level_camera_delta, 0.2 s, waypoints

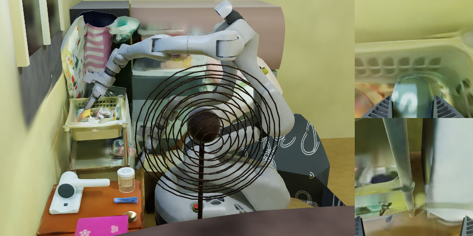R -219 1039 2122, -51 86 -4, -4 2 100, 119. L -475 704 2015, -56 82 -8, -16 -1 99, 48. Base. Camera 742, 0 34 94, 100 0 0

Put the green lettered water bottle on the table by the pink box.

R500500500 L500500501500500500486 B500500500
